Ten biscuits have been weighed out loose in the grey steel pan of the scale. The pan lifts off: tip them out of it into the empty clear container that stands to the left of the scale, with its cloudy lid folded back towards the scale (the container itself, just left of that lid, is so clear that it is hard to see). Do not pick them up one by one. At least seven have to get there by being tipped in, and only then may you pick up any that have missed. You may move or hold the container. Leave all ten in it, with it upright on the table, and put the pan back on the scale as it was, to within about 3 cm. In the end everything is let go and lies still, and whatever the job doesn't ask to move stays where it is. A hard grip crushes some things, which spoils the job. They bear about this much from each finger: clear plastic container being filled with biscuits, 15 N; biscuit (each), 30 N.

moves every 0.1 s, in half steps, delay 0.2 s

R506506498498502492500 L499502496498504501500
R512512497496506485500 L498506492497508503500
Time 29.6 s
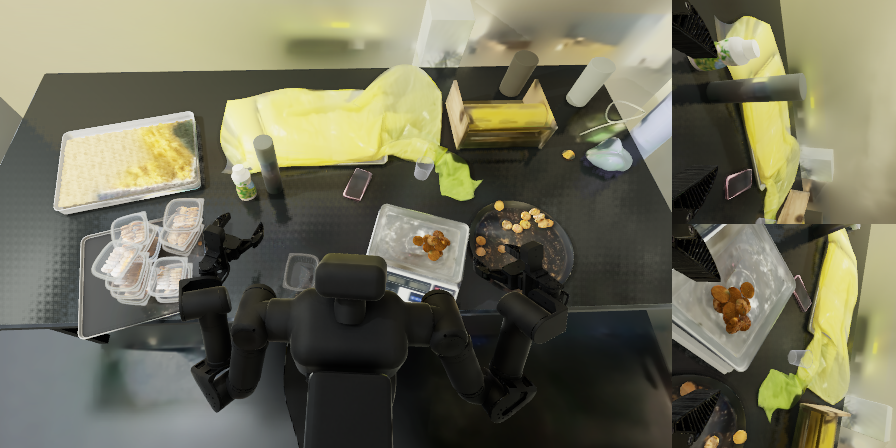C563 R622760363471558576593498537105e609771263 L433761394529528592595500470105e432781268

R520524490491508469494 L494512485491514507500
R529534486488508456494 L492516479488520508500e430456480
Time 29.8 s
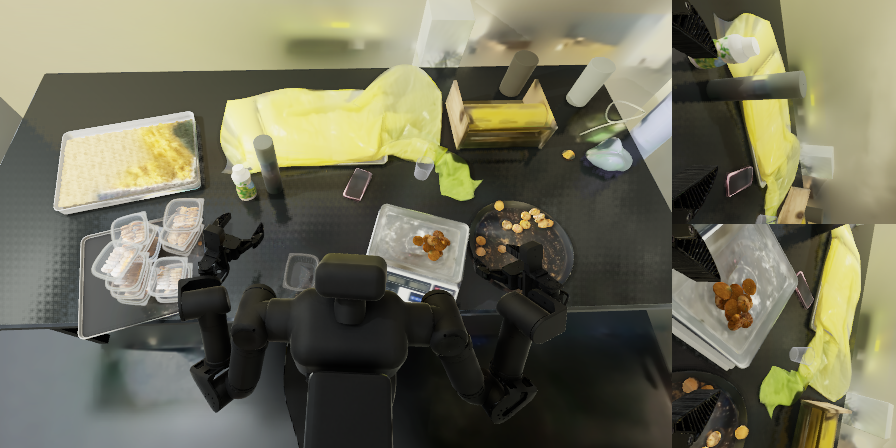C563 R624761362476560576593493535105e609770261 L433762393531529590594501467105e429780267

R532538483486504442487 L486522473484528509500e415440478
R534540480486500429490 L483530463479534512500
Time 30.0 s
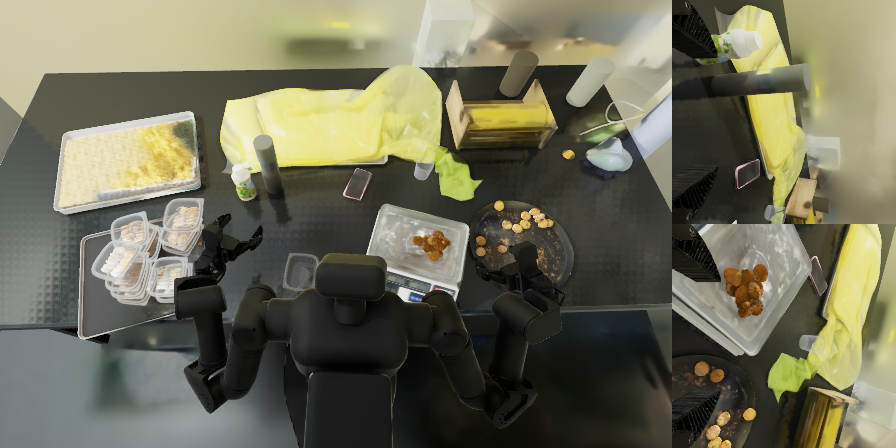C563 R627763362486565575593482532103e608768258 L433762392536532588592501461105e426777266

R520540482489486424485 L481530462477536515500
R504540486491472424489 L481530462477538515500
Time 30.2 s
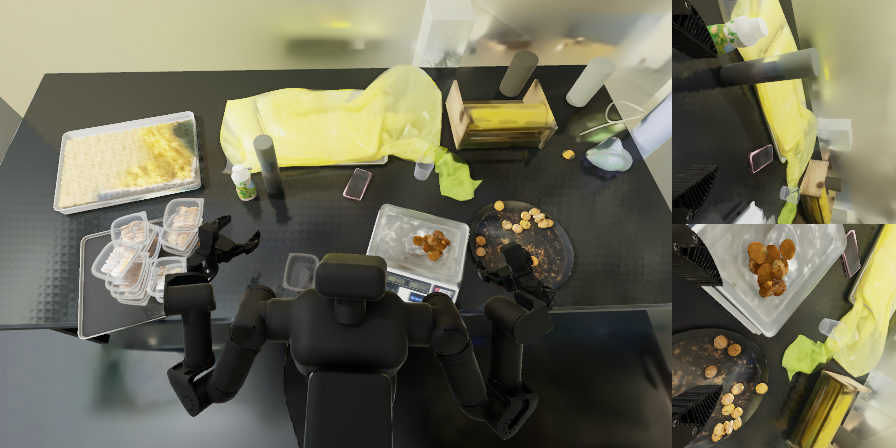C563 R633766360505568573587461531097e606764251 L433765388545539580587501450105e417771265

R485550492496460435484 L480532460477540515500
R465558495499450444488 L482532457477540515500
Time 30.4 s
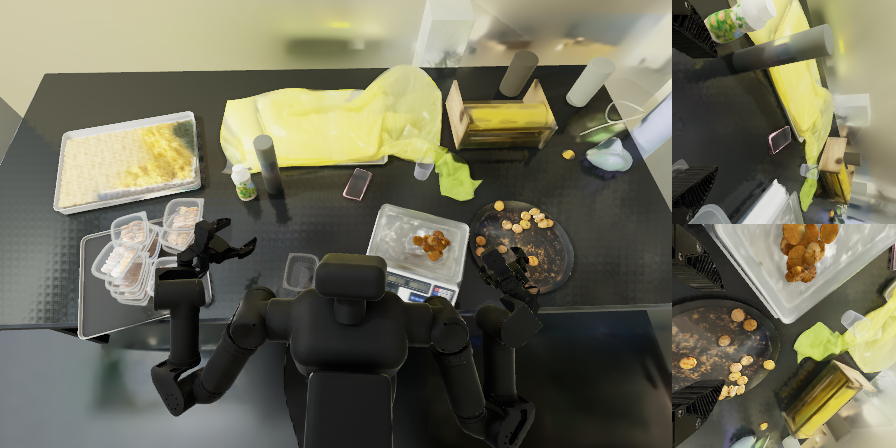C563 R635768360521566572568437537088e599758241 L432768384554547570579501438105e409764264

R451570489505442457484e469392440 L482532459477540513500
R435580483505436474489e512396463 L484530459477538513500
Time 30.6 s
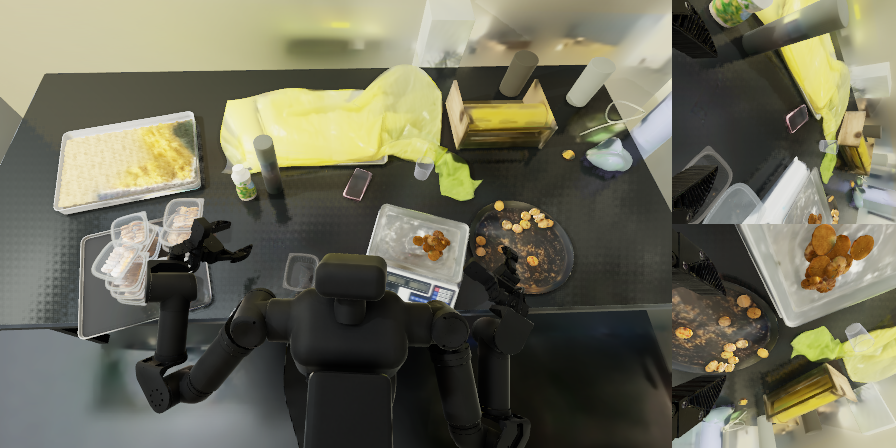C563 R633771361524559577543422546080e592750232 L430770380561555556568500427105e402757265

R427586462502438491484 L483528461477536513500
R419580454505440505489 L485526463479536512500
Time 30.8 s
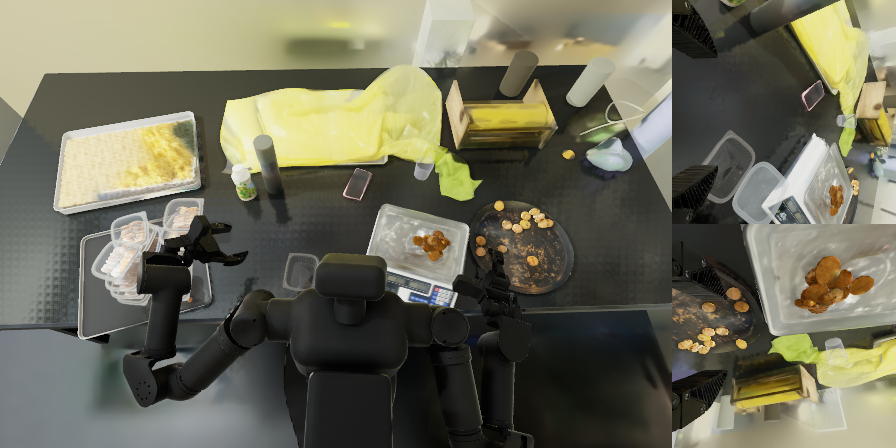C563 R626777361514552584520415549071e589740227 L429773375566562542556496417105e396750268

R424568445505452517486 L487524470482530511500
R431558439500460529490e559468519 L490522474484526509500
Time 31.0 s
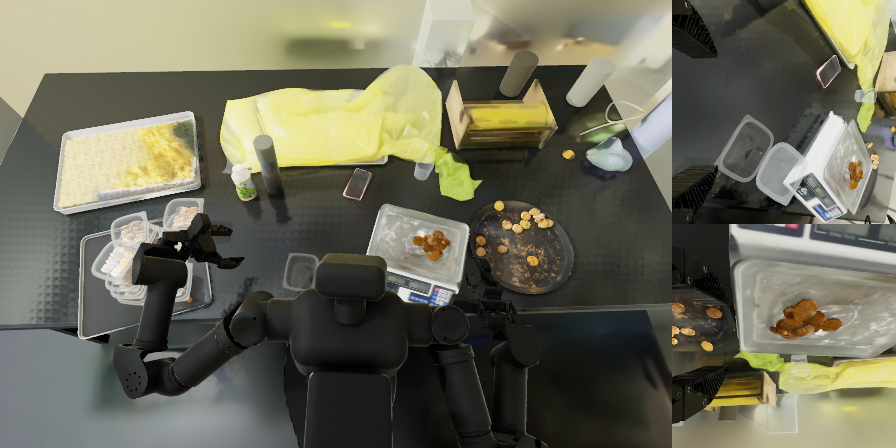C563 R617784358494550587506414550063e593734226 L427776371568568527544492411105e392745271

R444542443498472530489e552470516 L495516483489518505500
R458532447496484528493 L497510488493510504500
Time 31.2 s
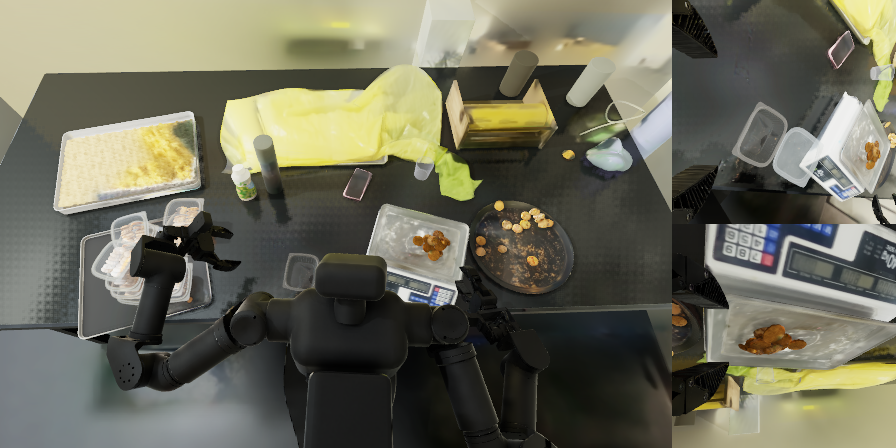C563 R609790352475546585505413549055e598731227 L426778368567572516535488407105e389741274

R473518464498492521494 L498506492496504501500
R485512477497496513500
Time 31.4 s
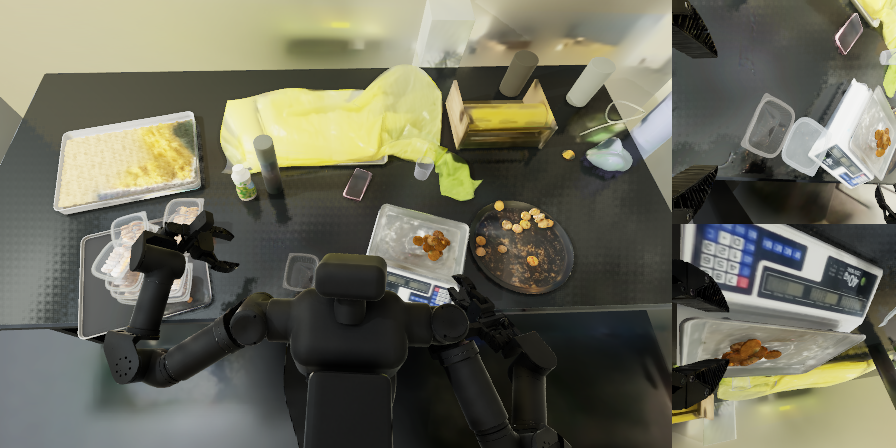C563 R603794347463543582509414550049e603729229 L426779367567574510530486406105e388739276

R493506490498498507500 Le496484499
R497502497 Le496484499
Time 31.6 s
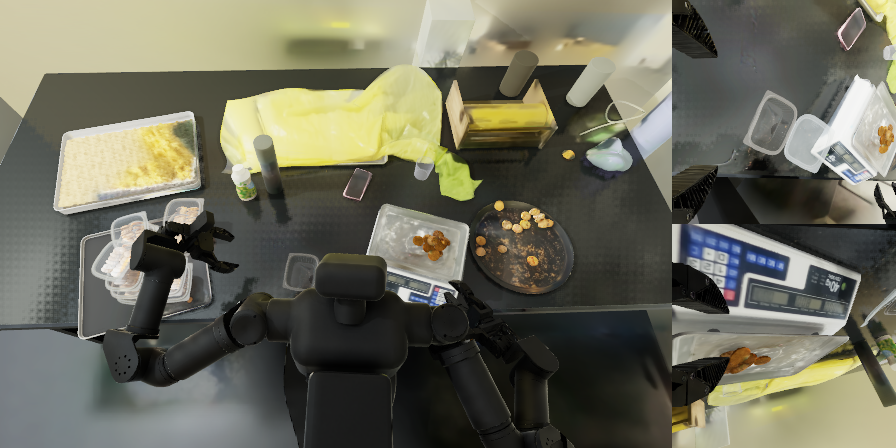C563 R601795344458541581514415550046e604728229 L426779366566574509529485405105e387738276

hold
hold
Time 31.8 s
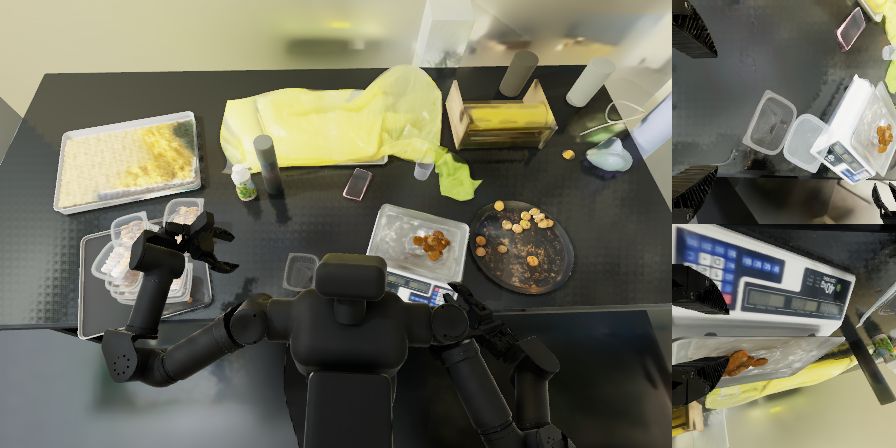C563 R600796343457541580515415551045e605728230 L426780366567574508529485406105e387737276

hold
hold
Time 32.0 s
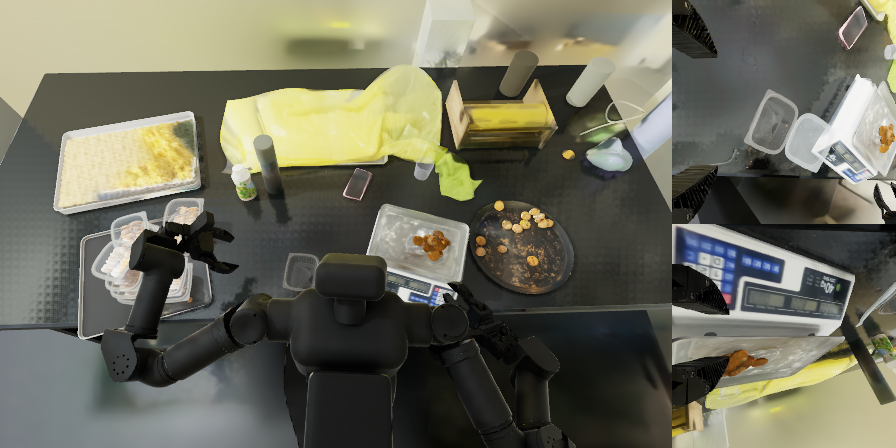C563 R600796343457541580515415551045e605728230 L426780366566574508529485406105e387737276

R498504507
R494508514
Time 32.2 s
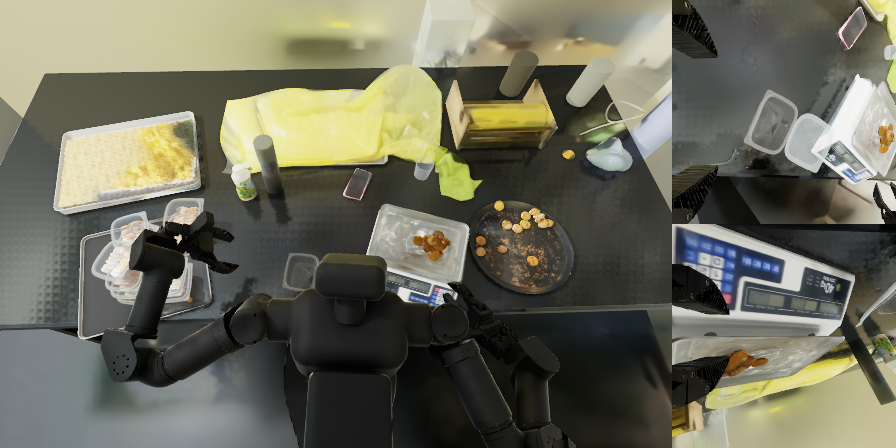C563 R600796343457541580515415551045e605728230 L426780366567574508529485406105e387737276

R487510527502500499490
R483512534502500499490
